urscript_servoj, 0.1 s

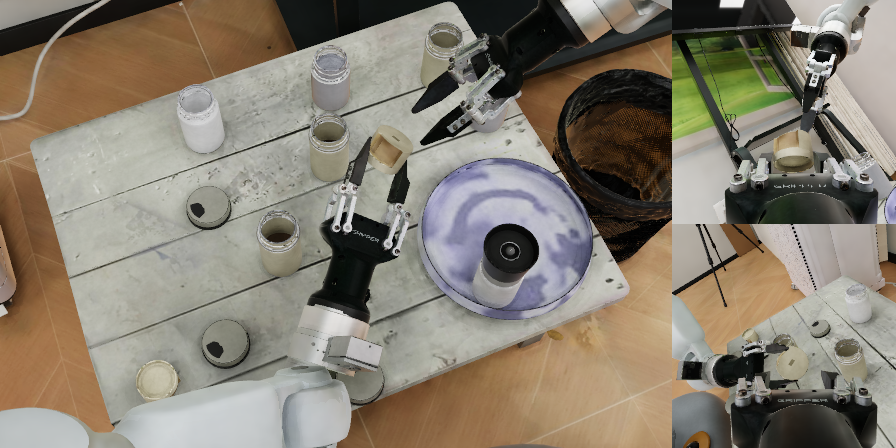R joints 15 41 -64 66 67 -27 -65, 562 -136 501, 1 82 -58, 87 -29 -39, 62. L joints 0 -67 97 -83 -26 -29 -66, 557 -91 470, 73 -63 27, -46 -74 -48, 46. Camera 123 156 1265, 42 -18 -89, -39 -92 0
servoj([0.2689, 0.7141, -1.1098, 1.1588, 1.1624, -0.4626, -1.1403]) # right
rq_move(99) # right
servoj([-0.0086, -1.1641, 1.6847, -1.4491, -0.4609, -0.5102, -1.1579]) # left
rq_move(140) # left

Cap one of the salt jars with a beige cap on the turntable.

servoj([0.2499, 0.7222, -1.1053, 1.1928, 1.1743, -0.4593, -1.0902]) # right
rq_move(97) # right
rq_move(254) # left
